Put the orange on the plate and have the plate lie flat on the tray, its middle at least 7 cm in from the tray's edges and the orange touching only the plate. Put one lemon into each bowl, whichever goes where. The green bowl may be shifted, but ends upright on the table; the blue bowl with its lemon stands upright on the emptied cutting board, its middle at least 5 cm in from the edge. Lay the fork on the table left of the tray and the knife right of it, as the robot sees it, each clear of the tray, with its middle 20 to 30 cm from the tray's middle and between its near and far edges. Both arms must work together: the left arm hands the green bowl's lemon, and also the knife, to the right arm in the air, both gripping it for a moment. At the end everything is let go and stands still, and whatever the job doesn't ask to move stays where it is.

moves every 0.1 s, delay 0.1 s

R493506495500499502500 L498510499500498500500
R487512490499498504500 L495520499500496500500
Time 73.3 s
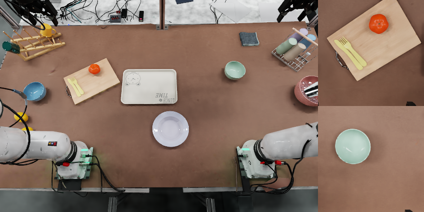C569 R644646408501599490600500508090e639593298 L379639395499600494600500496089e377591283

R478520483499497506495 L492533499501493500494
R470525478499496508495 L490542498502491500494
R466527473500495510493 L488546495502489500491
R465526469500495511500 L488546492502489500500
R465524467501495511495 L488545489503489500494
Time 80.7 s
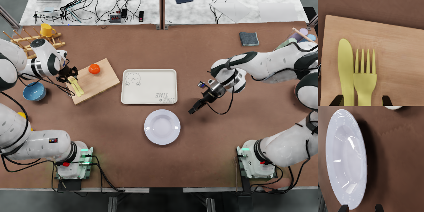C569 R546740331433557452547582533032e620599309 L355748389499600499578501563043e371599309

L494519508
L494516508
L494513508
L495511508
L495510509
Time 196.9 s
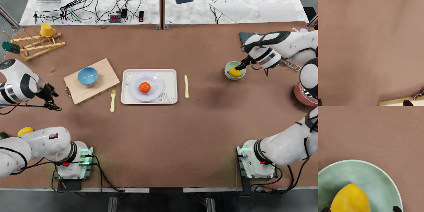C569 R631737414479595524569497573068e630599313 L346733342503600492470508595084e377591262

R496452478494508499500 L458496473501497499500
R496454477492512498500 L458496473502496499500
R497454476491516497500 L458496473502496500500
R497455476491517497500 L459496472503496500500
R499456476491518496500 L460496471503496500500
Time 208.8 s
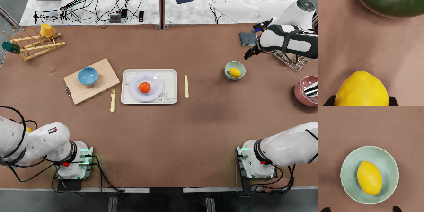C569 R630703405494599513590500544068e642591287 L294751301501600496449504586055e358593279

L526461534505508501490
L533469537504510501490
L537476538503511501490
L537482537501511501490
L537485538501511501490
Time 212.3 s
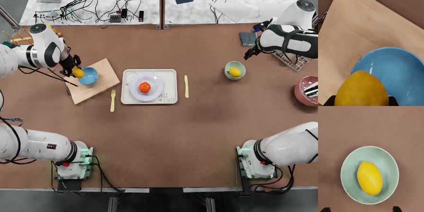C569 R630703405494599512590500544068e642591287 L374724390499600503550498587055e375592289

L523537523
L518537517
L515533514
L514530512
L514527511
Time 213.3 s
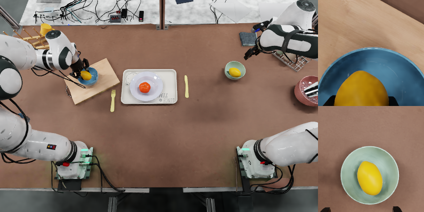C569 R630703405494599512590500544068e642591287 L377739395499600500552500585055e378596305

L514519510
L514518510
L513515510
L513512510
L513510510
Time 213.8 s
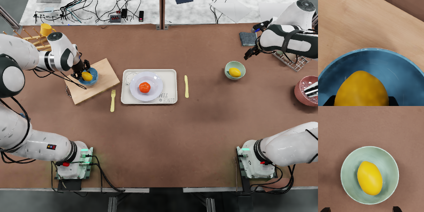C569 R630703405494599512590500544068e642591287 L378742395499600500552500585055e379597307

L513510509
L513510509501500498516
L511509507500500499516
L508507506500500499516
L504504504500500500511
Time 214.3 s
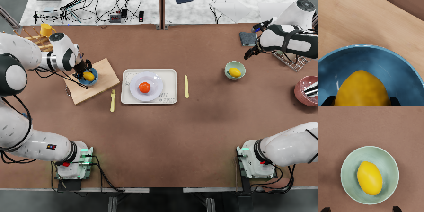C569 R630703405494599512590500544068e642591287 L380744397500600501552499585065e379598309

L501501502
hold
L499497498
L499497498
L499497498
L499497498
L499497498
L499497498
L499497498
L499497498
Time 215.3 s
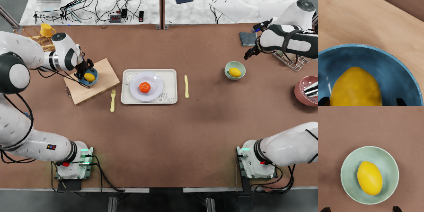C569 R630703405494599512590500544068e642591287 L381746398501600501553499585071e380599311

L499497498
L500498497
L500499497
L500500496
L499500496
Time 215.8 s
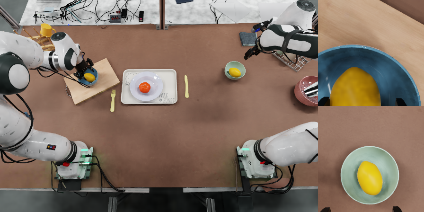C569 R630703405494599512590500544068e642591287 L381745398501600501552498585071e380599311

L499500496
L499500497
L500500498
hold
hold
L500490500
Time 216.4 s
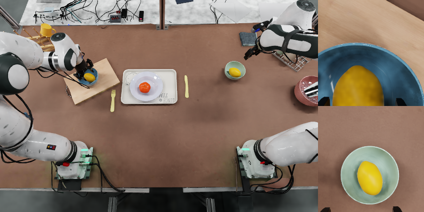C569 R630703405494599512590500544068e642591287 L381745397501600501552499585071e380599310

L499481500
L499468499
L499458499
L498452499
L498450500
L497451501
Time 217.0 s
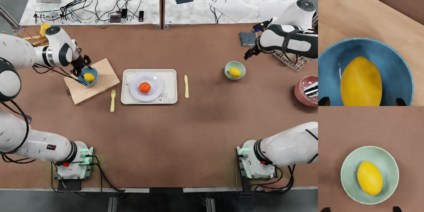C569 R630703405494599512590500544068e642591287 L381733397502600501553498585071e378595302

L497452502
L496453503
L496453505
L496457506
L496461507
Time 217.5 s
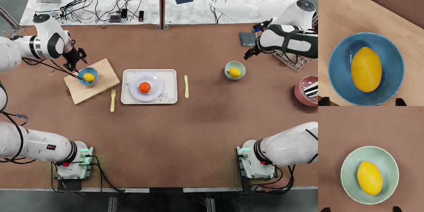C569 R630703405494599512590500544068e642591287 L382715395502600501553498585070e376592290

L496474507
L496486507
L496494507
L496498508
L496499508
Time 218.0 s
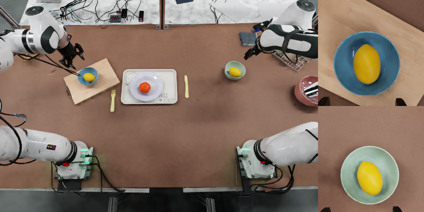C569 R630703405494599512590500544068e642591287 L382708395502600502553497585070e376591285

L496499508
L497499508
L498500507
L499502506
L499504505
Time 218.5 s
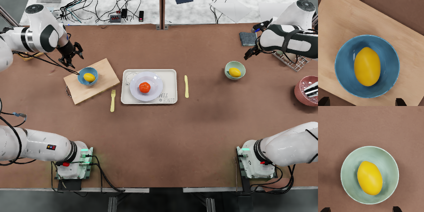C569 R630703405494599512590500544068e642591287 L381706396501600502552498585070e376591285

L500504503
L500503502
hold
hold
hold
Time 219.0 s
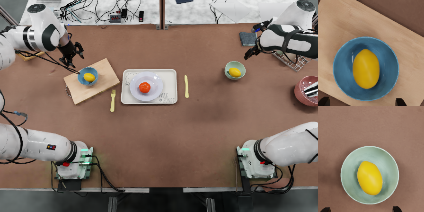C569 R630703405494599512590500544068e642591287 L381708397500600501552499585070e376591288

L500498499
L500499498
L500499498
L500499498
L500499498
L500499498
L500499498
L500499498
L500499498
L500499498
L500499498
L500499498
L500499498
L500500498
L500501498
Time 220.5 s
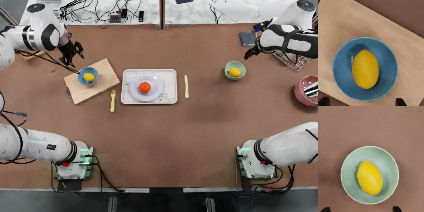C569 R630703405494599512590500544068e642591287 L381707398500600501552499585070e376591287

L500501498
hold
hold
hold
hold
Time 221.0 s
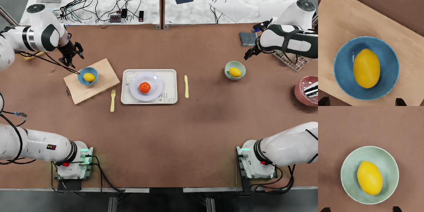C569 R630703405494599512590500544068e642591287 L381707397500600501552499585070e376591287

done
